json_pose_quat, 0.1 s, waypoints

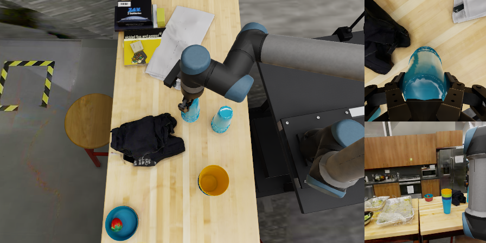R 499 -225 187, 0 0 -100, -68 -73 0, 57. Camera 591 101 1026, -5 -29 -96, -98 18 0
{"arm": {"position": [0.499, -0.225, 0.187], "rotation": [0.001, -0.931, 0.364, 0.001], "gripper": 0.057}}

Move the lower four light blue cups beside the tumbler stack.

{"arm": {"position": [0.501, -0.226, 0.193], "rotation": [0.001, -0.932, 0.363, 0.000], "gripper": 0.017}}
